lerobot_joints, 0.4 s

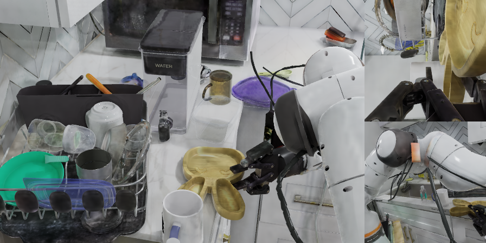R joints -26 51 -29 -93 74 54 119, 494 -196 32, 22 98 0, -3 1 -100, 45. Camera -69 412 689, 66 -53 -53, -63 -78 0
{"j1.pos": -26.1, "j2.pos": 51.0, "j3.pos": -29.0, "j4.pos": -92.5, "j5.pos": 74.5, "j6.pos": 53.6, "j7.pos": 119.2, "grip.pos": 51}

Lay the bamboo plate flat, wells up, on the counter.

{"j1.pos": -24.2, "j2.pos": 49.1, "j3.pos": -28.4, "j4.pos": -94.6, "j5.pos": 77.2, "j6.pos": 56.7, "j7.pos": 121.2, "grip.pos": 51}
